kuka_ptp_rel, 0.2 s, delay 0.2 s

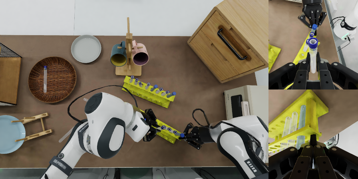R joints 1 -16 0 -150 42 111 50, 341 -224 104, -22 62 -75, -94 -33 1, 0. L joints -9 4 -29 -115 -50 117 81, 401 -81 227, -28 -64 -71, -96 12 26, 14. Camera 464 36 897, 16 -3 -99, -1 -100 2

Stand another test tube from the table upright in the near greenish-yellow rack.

R: GRIP(0.0)
L: PTP_REL {A1 0.07, A2 0.90, A3 -0.12, A4 0.05, A5 -2.72, A6 -0.12, A7 7.49}
L: GRIP(0.0)
